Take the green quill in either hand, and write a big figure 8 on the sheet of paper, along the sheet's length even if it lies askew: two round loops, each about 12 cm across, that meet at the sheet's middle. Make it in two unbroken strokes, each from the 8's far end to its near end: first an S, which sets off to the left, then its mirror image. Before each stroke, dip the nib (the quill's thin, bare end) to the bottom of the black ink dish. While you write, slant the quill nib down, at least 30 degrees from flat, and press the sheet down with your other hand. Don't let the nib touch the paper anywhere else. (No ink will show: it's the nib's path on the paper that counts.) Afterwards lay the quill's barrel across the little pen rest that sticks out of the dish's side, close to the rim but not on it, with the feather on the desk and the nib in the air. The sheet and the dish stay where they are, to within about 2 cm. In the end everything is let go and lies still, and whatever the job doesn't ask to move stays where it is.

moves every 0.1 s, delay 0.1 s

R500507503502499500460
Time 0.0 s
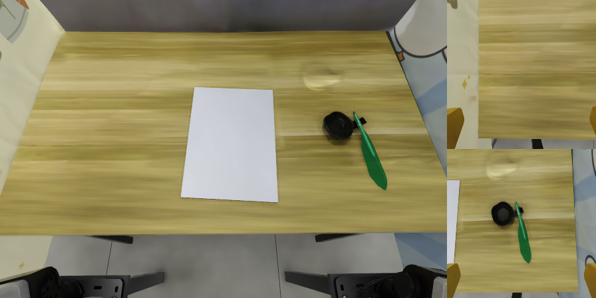C565 R589559312500586551600500500094 L415558307498587549600501503094

R499514505504498500460
R498528510510496500460
R496534512515494500474
R493542511517492501485
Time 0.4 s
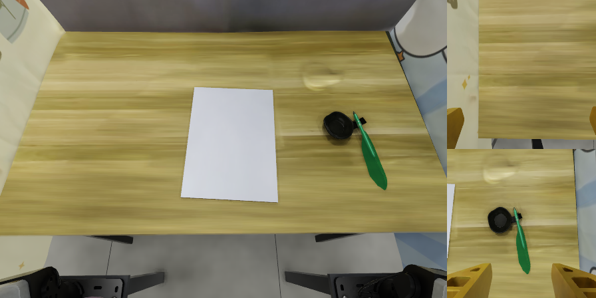C565 R589568316500583556600499502038 L415558307498587549600501503094

R494547512517491501500
R493551513517491501500
R492552513517490501500
R492552513517490502500
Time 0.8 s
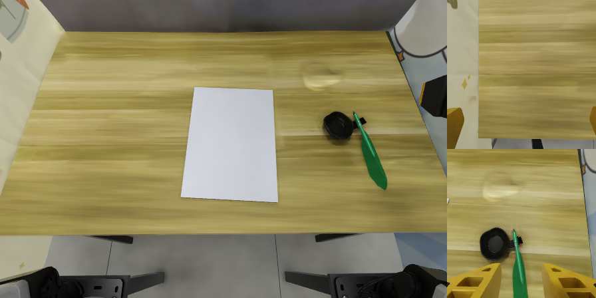C565 R588588324495567574600497509029 L415558307498587549600501503094

R492551513517490502500
R492552512516490502500
R492557512513489502500
R492559507507491502500
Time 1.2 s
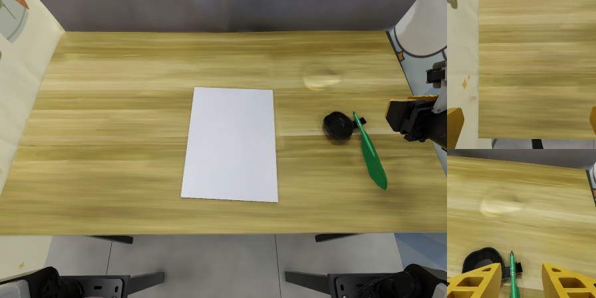C565 R587602330490549587599493515029 L415558307498587549600501503094

R493556502504493502500
R494542499501495502500
R496533498499496502500
R498516499
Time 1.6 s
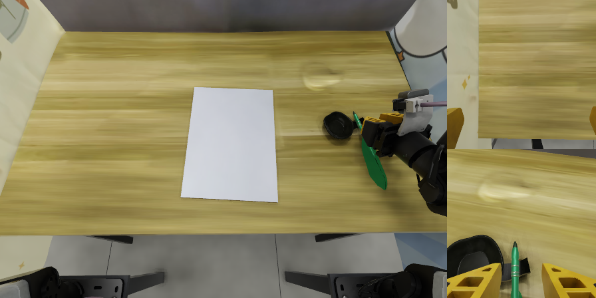C565 R585621332484544588598494520029 L415558307498587549600501503094

R500505500
hold
R500497501
R500497501
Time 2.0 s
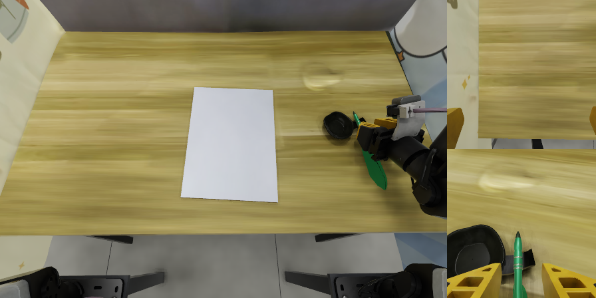C565 R585623331483545588598495521029 L415558307498587549600501503094

R500497501
hold
hold
hold
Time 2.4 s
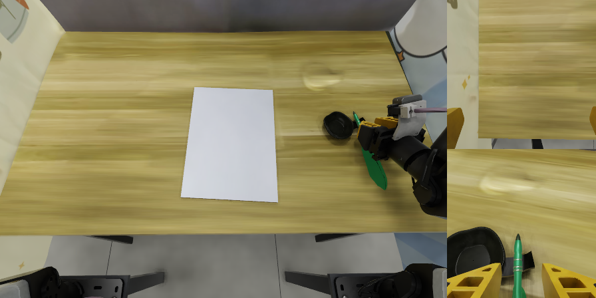C565 R585622332482544588597495522029 L415558307498587549600501503094

hold
hold
R501503499
R501506498498501500500
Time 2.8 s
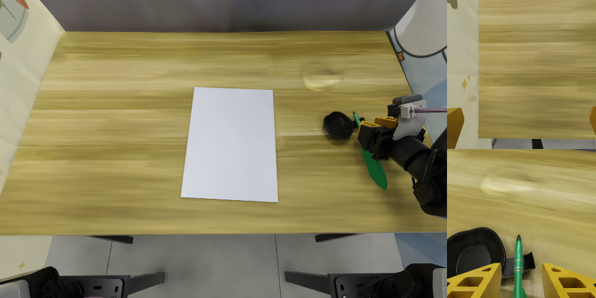C565 R585622332482543588597494522029 L415558307498587549600501503094

R501508497497501500500
R501509497497501500500
R501511497496501500500
R501510497496502500500
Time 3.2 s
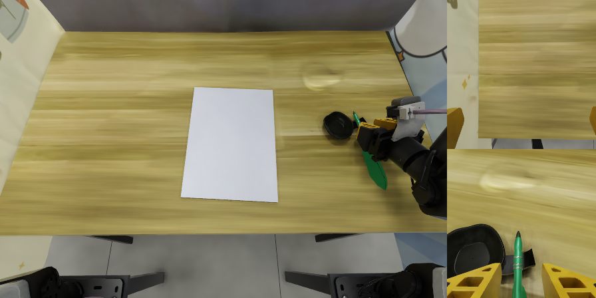C565 R585625331482545587597495523029 L415558307498587549600501503094

R502509497496502499500
R503510497496502499500
R503511497495502499500
R503510497496502499500
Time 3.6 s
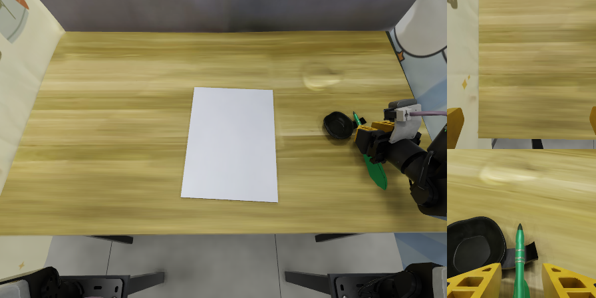C565 R585627330482547586597496523029 L415558307498587549600501503094

R503508498497502499500
R503508498497502499500
R503507498497502499500
R503507498497502499500
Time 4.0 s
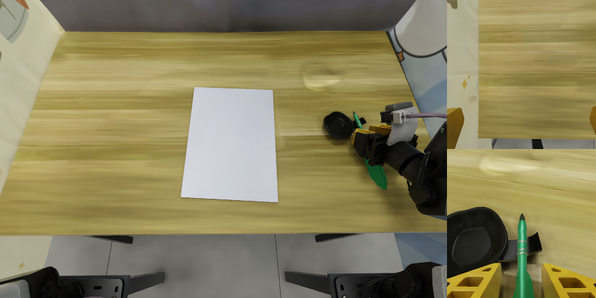C565 R584629330481550585597497523029 L415558307498587549600501503094

R503507498497503500500
R503506498497503499500
R503504499498503499500
R503503499498502499500
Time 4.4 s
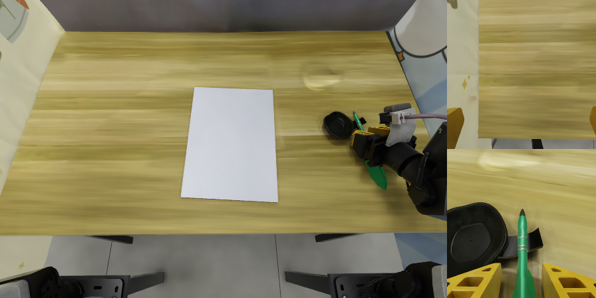C565 R585630329482551584597497523029 L415558307498587549600501503094

R503503499
R502503499
R502502500
R502501500
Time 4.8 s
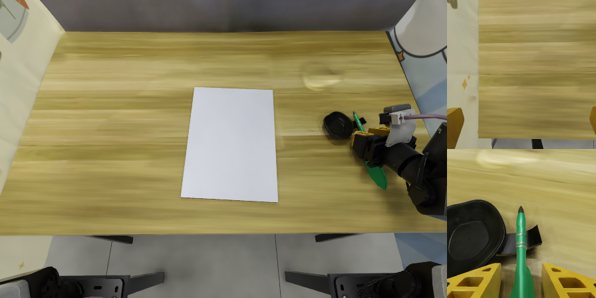C565 R585631329482552584597497522029 L415558307498587549600501503094

hold
hold
hold
hold
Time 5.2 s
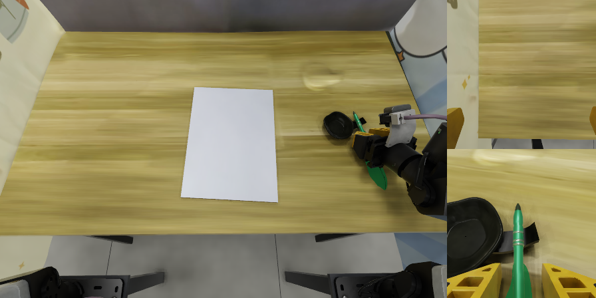C565 R585631329483552584598497521029 L415558307498587549600501503094

R500499501501500500471
R500499501501500500471
R499499501500500500491
R500499501500500500494
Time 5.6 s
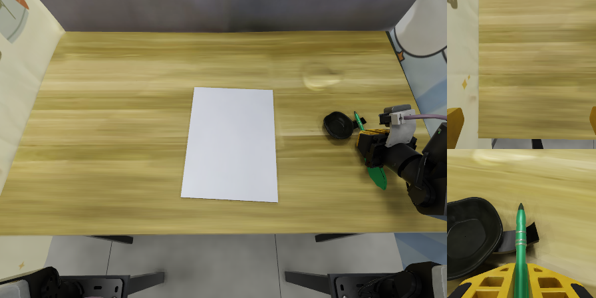C565 R585631329483552584598497521007 L415558307498587549600501503094

R500499501501500500494
R500499501501500500494
hold
hold
hold
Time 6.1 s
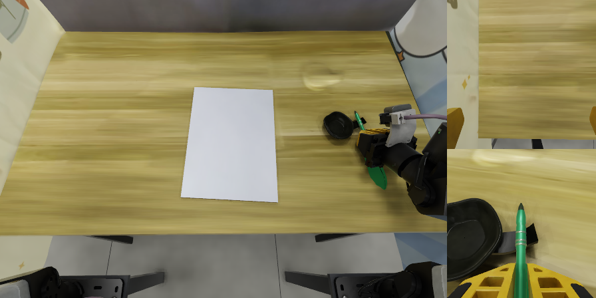C565 R586631329484552584598497521007 L415558307498587549600501503094

hold
R500495501501500500494 L505504502501503499500
R500491502503500500494 L511508503501507498500
R501480504506500498494 L524518507503515496500
R502470506509500497494 L536522509506523495500
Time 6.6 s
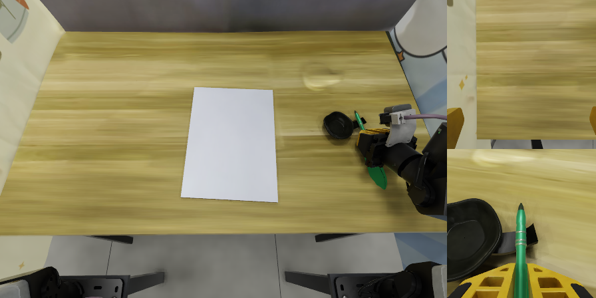C565 R586631329484552584598496521007 L415561308500588548600500501094

R500466506505501498494 L548529509507531493500
R498470504499501500494 L555532509508536492500
R495471505490502502494 L559534510508539491500
R494467508484503503494 L561535509508540490500
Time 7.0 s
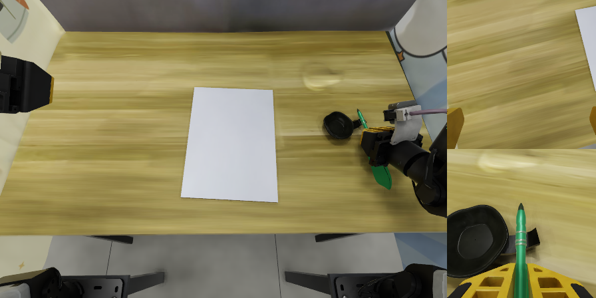C565 R584627327483556581598498521007 L428573313519584550596495473094

R493466508480504503494 L561534509508540490500
R494466510480505503494 L561535508508541489500
R494468509479505503494 L561538509507541489500
R493471508478506504494 L561539508507541489500
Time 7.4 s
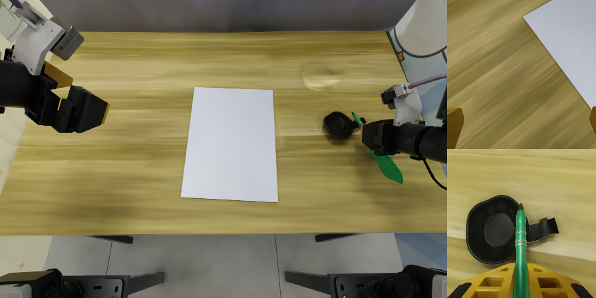C565 R580620325480581556598511518007 L448588319548577543574490434094

R492478506475506505494 L561538507507541489500
R490481505474506505494 L560537506507541489500
R490483505476505505494 L559537505508541488500
R490485506478505505494 L558535506509541488500
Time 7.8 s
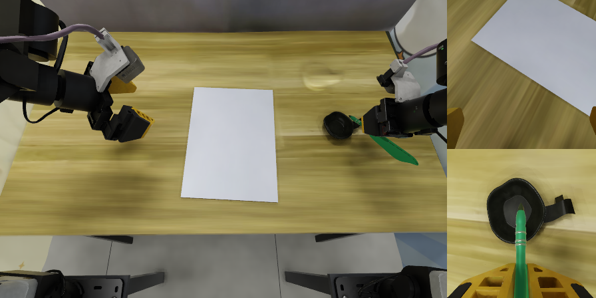C565 R577617323477593528597521509007 L463602323566571525546488412094

R493495506484504504494 L554527508511538487500
R494505506490503503494 L550517513513535487500
R495509504494502502494 L540506513513528488500
R496508503497501501494 L531500511512522489500
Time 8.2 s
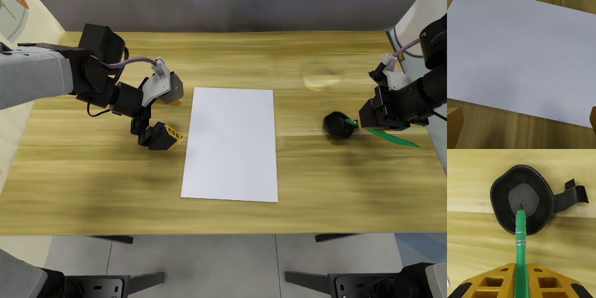C565 R575618323475596510597525501007 L478616325576565500511487401094

R497502504 L520494507509514491500
R497498504 L513490505507508493500
R497497503 L509489504505505494500
R497498503 L508490504504504495500
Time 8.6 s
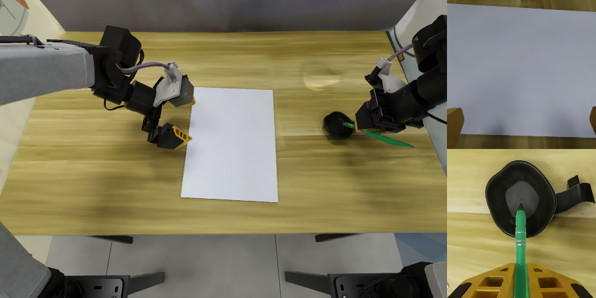C565 R575620323475596508597525500007 L483618326579562494498493400094

R498497503 L508490504503503495500
R498497503 L507490504503503495500
R498497503 L506492503502502496500
R498498503 L504496501501502497500
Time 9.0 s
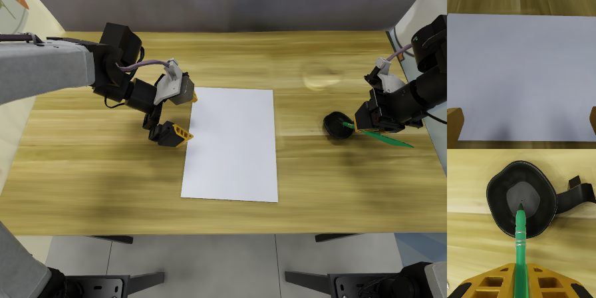C565 R575620323475596508597525500007 L484616327580560494497495400094

R499498503 L502499500
R500498502
R500498501
hold
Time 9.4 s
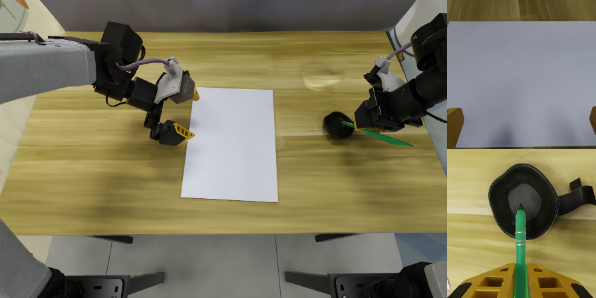C565 R574619323475596509597525500007 L485616327581558494495496400094

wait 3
R499503500499500501494
R498505499498500502494
R498508499497500502494
R497508498497500502494
R498507498497500502494
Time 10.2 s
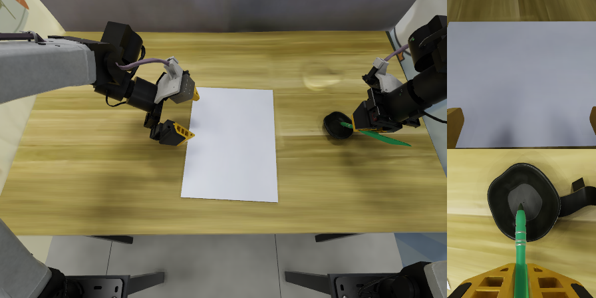C565 R574621323474596506596526499007 L485616327581558494495496400094

R497506499498500502494
R498506499498500502494
R498505499
R499505499498500501494
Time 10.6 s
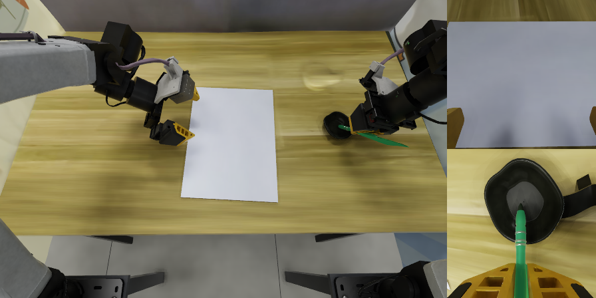C565 R573623323473596504596527499007 L485616327581558494495496400094

R499505499
R499506499498500501494
R499505498
R499505498498500501494
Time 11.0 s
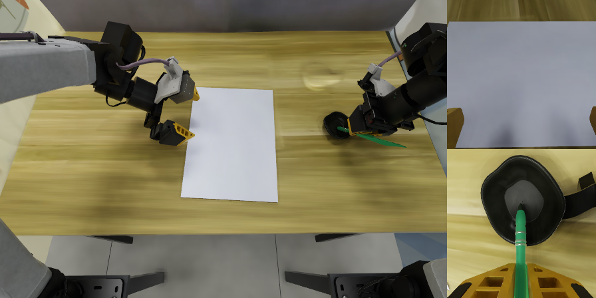C565 R573624323472596503596528498007 L485616327581558493495496400094

R499506498
R499507498
R500500500500500500494
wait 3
R500502500
R500503499499500500494
R500505499
R500506499498500500494
R500508498
R500509497497500500494
R500510496496500500494
R500500500500500500494
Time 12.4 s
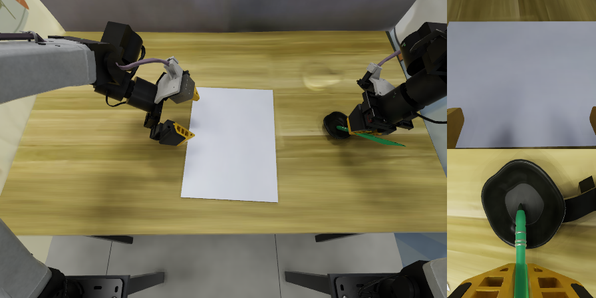C565 R573624324472596503596528498007 L485616327581558493495496400094

R500500500
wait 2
R500494500502500500494 L500508501
R500487501505500499494 L500517500
R498476504509500499494 L500527500
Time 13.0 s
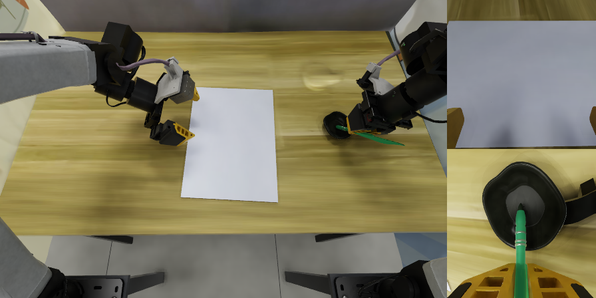C565 R573624324471596503596529498007 L485617328581558494495497400094

R495464507513500498494 L499534496
R478466512511501498494 L498535491496500501500
R463474516508503498494 L497531489496500501500
R450486518503505499494 L497525490497500501500
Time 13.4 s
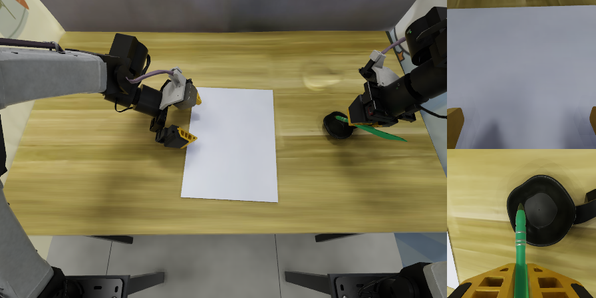C565 R568617326472595511596528502007 L485625329582558495495499400094

R447492519500507498494 L497522491
R446497521498509498494 L496520492497500501500
R446503521496510498494 L495519492497500501500
R447504520496511497494 L494517492
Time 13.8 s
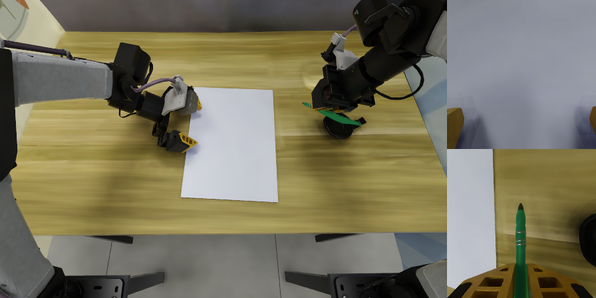C565 R548614333472595512596528502007 L485629329581558495495498400094

R447503521497511497494 L493517493
R447502520497511497494 L493517492
R448503519496510497494 L492517493
R450505519496510497494 L491517494
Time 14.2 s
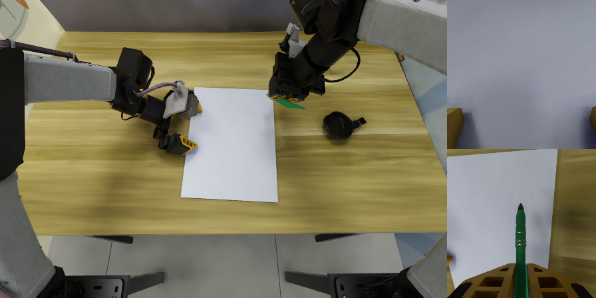C565 R526614339472595511596528496007 L485632329581558494494498400094

R451506520496509497494 L490518494
R464513515496508496494 L489520495
R476518511496507495494 L488523495498499502500
R492522505496506494494 L488523495498499504500
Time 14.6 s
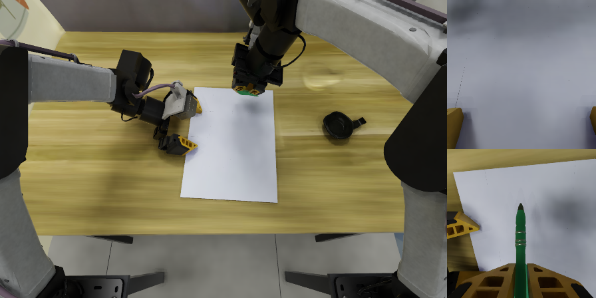C565 R509616344474596507596527490007 L485633329583555493493498400094

R500522504497505494494 L488522494498498505500
R504515502498503495494 L488522494498498506500
R504508502499502496494 L488522494498498506500
R504504502500501497494 L488522494498498506500
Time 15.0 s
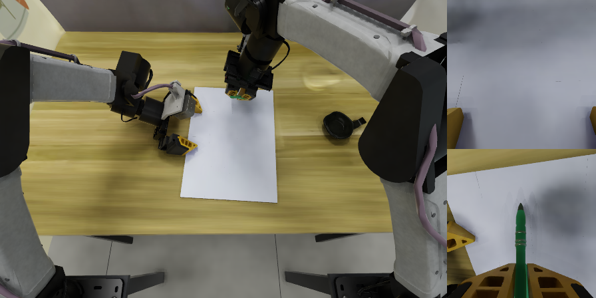C565 R507621345477597504596524485007 L485633329584553493493498400094

R504504502500501497494 L488522494498498506500
R504505501500501497494 L488522494498498507500
R504505501500501497494 L488523494498498507500
R504505500 L488523494498498507500
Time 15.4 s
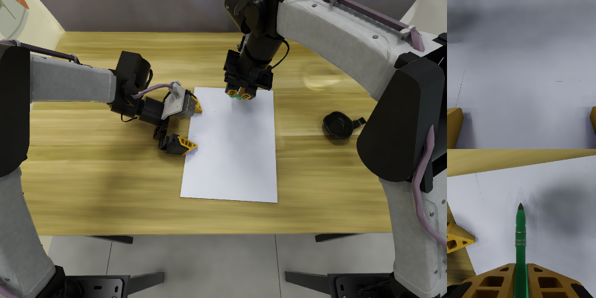C565 R507621345477597504596523485007 L485633329584553493493498400094

R503504500 L488522494498498506500
R502502499 L488522494498498506500
R501502499 L488522494498498506500
L488522494498498507500
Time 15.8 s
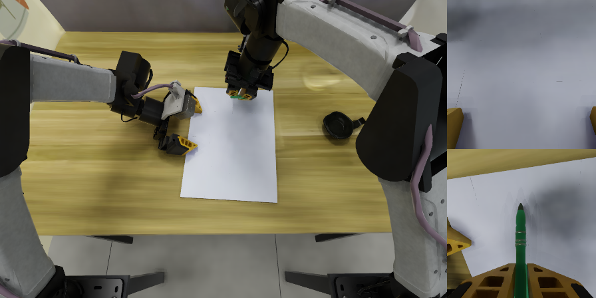C565 R508622345479598505596521484007 L485633329584553493493498400094

L488522494498498507500
L488522494498498507500
R501502496501500500494 L488522494498498506500
R501505493 L488522494498498506500
R502506492502500500494 L488522494498498506500
R501496495504500502494 L488522494498498507500
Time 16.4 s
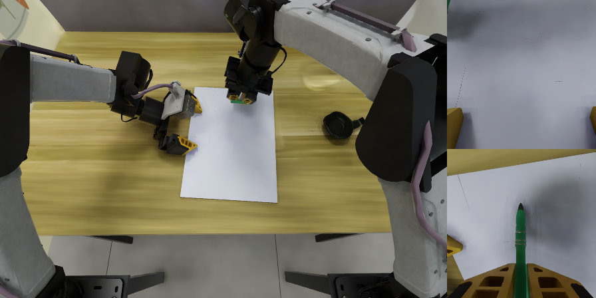C565 R509625344480598505596521484007 L485633329584553493493498400094

R501496495503500502494 L488522494498498507500
R501497496 L488522494498498507500
R501497496 L488522494498498506500
R501497496502500501494 L489522494498498506500
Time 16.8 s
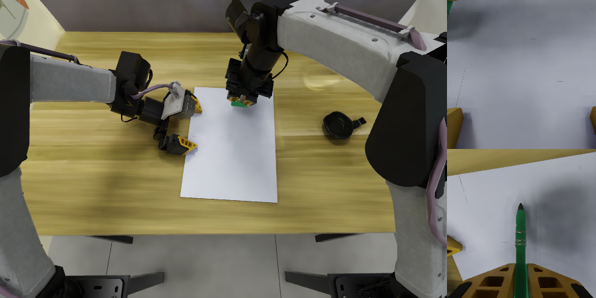C565 R509625344479597507596522484007 L485633329585553493493498400094

R501497496 L489522494498498507500
R501496496 L489522494498498507500
R501495496 L489522494497498507500
R501495496 L489522494497498508500
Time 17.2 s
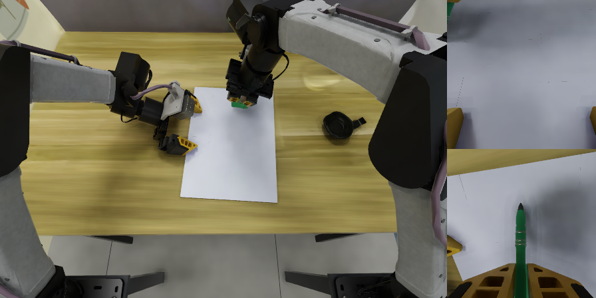C565 R509625344478597508596523484007 L485633329585552493493499400094

R501495496 L489522494497498508500
R500495496501500501494 L489522494498498508500
R500496498 L489522494497498508500
R500496499 L489522494497498508500
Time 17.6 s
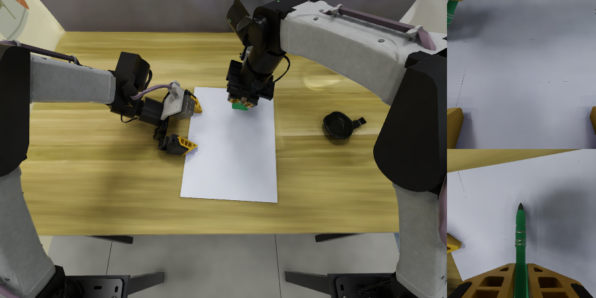C565 R509625343478597509596523485007 L485633329585552493493499400094

R500496501 L489522494498498508500
R499497501 L489522494498498508500
R499497501502500501494 L489522494497498508500
R499497501 L489522494497498508500
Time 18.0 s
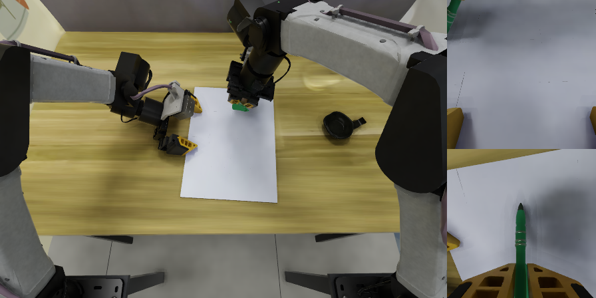C565 R509625343478597509596523485007 L485633329585552493493499400094

R496498500503499502494 L489522494497498508500
R493500500503499502494 L489522494497498508500
R487501498504497502494 L489522494498498508500
R483501496504496503494 L489522494497498508500
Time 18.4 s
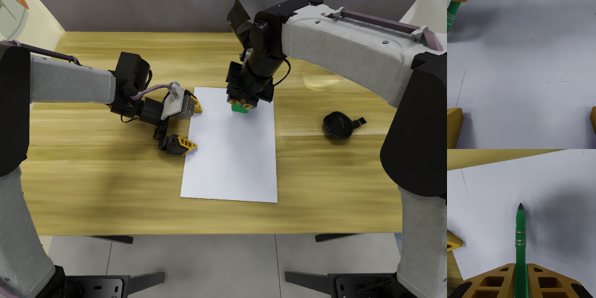C565 R508625343477597511596525486007 L485633329585552493493499400094

R479501493504495503494 L489522494497498508500
R478503489503494502494 L489522494498498508500
R479503486502494502494 L489522494498498508500
R480503484501494501494 L489522494497498508500
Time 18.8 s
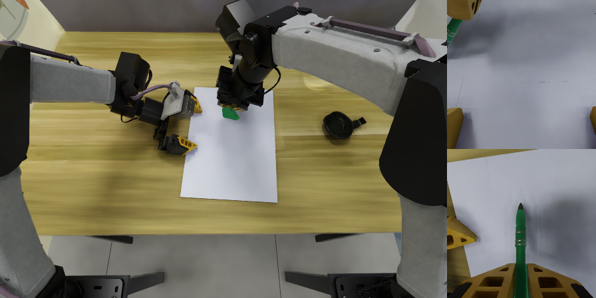C565 R501626340473595515596528493007 L485633329585552493493499400094

R483502482499494500494 L489522494497498508500
R484502480499494500494 L489522494497498508500
R487502478498494500494 L489522494497498508500
R490502477498495499494 L489522494498498508500
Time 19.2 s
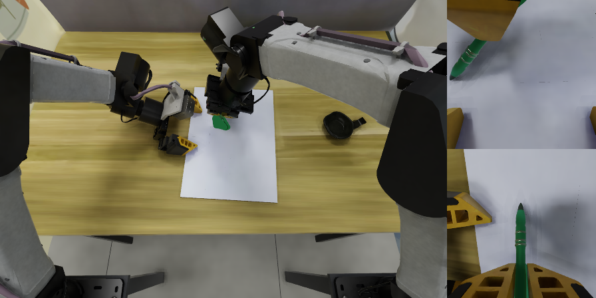C565 R496626334473595513596528499007 L485633329585552493493499400094

R494503476498495499494 L489522494498498508500
R496504474498495499494 L489522494497498508500
R501503474498496500494 L489522494497498508500
R504504475499496500494 L489522494498498508500
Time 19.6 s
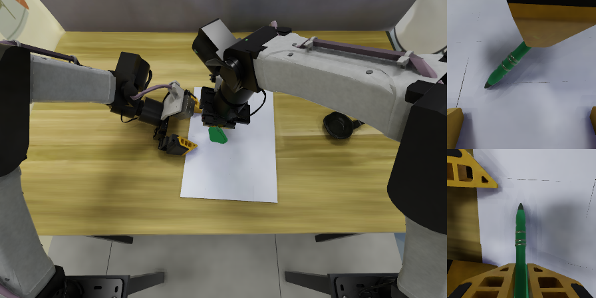C565 R494626327473596511596527503007 L485633329585552493493499400094

R508503476499497500494 L489522494497498508500
R510504476 L489522494497498508500
R514504478 L489522494497498508500
R516505479 L489522494498498508500
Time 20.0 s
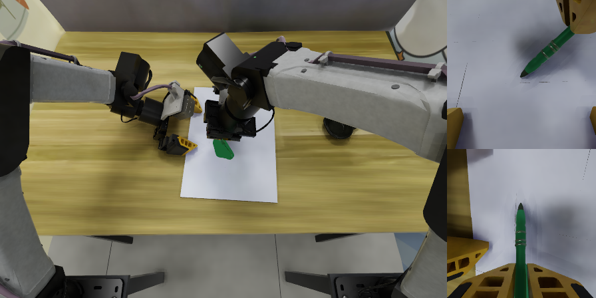C565 R498626319472595511596527505007 L485633329585552493493499400094

R519507482498500499494 L489522494498498508500
R521507485498501499494 L489522494497498508500
R523507488498503499494 L489522494497498508500
R526507490498503499494 L489522494498498508500
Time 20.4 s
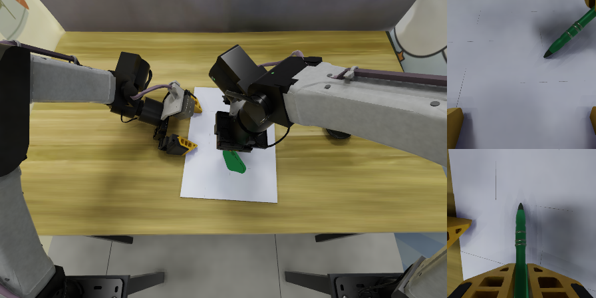C565 R503626314472595511596527505007 L485633329585552493493499400094

R528507494498505500494 L489522494498498508500
R528507497498505500494 L489522494497498508500
R527506495498505499494 L489522494497498508500
R525507493498504499494 L489522494497498508500
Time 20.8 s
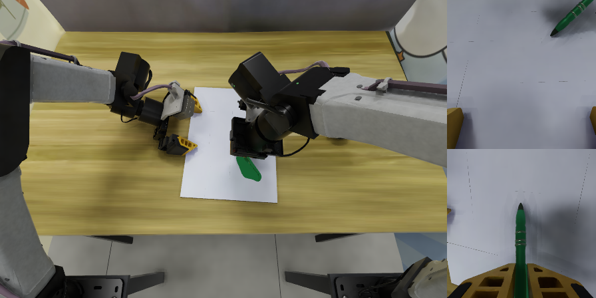C565 R511626311472595512596528501007 L485633329585552493493499400094

R524507489498503499494 L489522494498498508500
R523507487498503499494 L489522494498498508500
R521506484498502499494 L489522494497498508500
R519506483 L489522494497498508500
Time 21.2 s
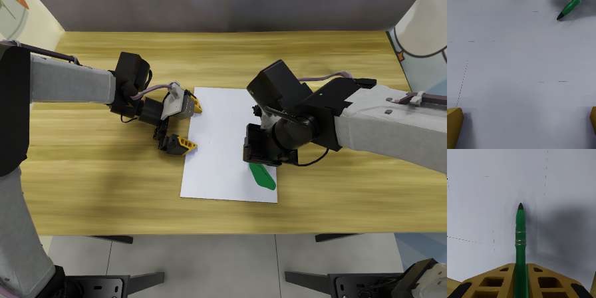C565 R517626307472595513596528499007 L485633329585552493493499400094

R516506481498500498494 L489522494498498508500
R513506480497499498494 L489522494497498508500
R509505478497498498494 L489522494497498508500
R506505476496496497494 L489522494497498508500
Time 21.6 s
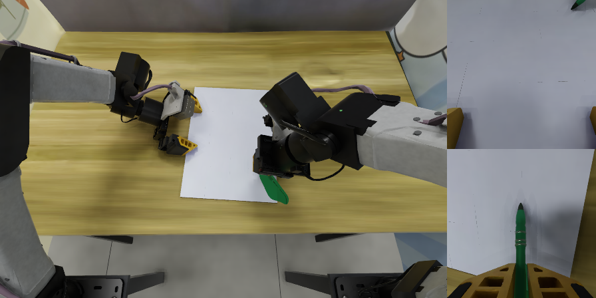C565 R521626301472595513596528499007 L485633329585552493493499400094

R502505475495494497494 L489522494498498508500
R499505476495494496494 L489522494498498508500
R496505476496493497494 L489522494497498508500
R494506476496492497494 L489522494497498508500
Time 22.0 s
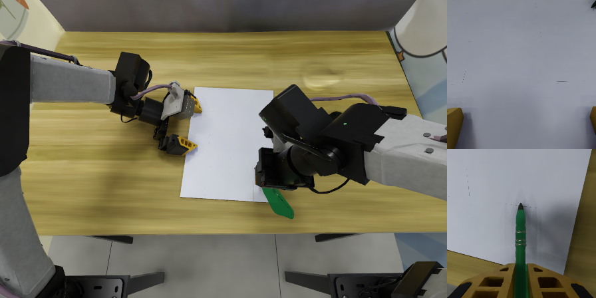C565 R521626294474596509597526504007 L485633329585552493493499400094

R491506478498492499494 L489522494497498508500
R488507479499491500494 L489522494497498508500
R486508481500492502494 L489522494498498508500
R486509485501493503494 L489522494498498508500
